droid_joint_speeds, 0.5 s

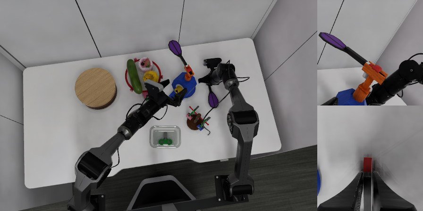R joints -1 137 -106 8 54 -10, 497 -304 14, 15 11 -98, 5 -99 -11, 10. L joints -42 117 -80 29 -23 -50, 425 -115 219, 59 -78 -23, -65 -62 44, 89. Camera 65 2 1257, 27 -3 -96, -13 -99 0

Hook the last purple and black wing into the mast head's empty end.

[0.00, -0.03, 0.00, 0.00, 0.03, 0.01, 1.00, 0.00, 0.00, 0.00, 0.00, 0.00, 0.00, 0.09]
